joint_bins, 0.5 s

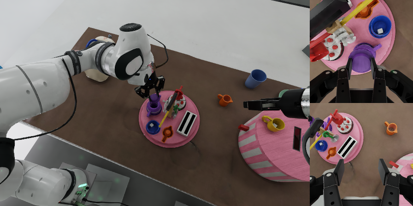R joints 43 -28 -25 -124 5 123 -11, 488 -219 359, 29 40 -87, 52 -83 -21, 59. L joints 0 0 -27 -115 -17 115 117, 490 138 169, -11 -25 -96, -74 67 -9, 39. Camera 151 -4 859, 40 16 -90, 36 -93 -1

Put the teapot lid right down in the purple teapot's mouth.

149 132 123 126 143 147 89 116 136 124 139 129 83 110 144 0
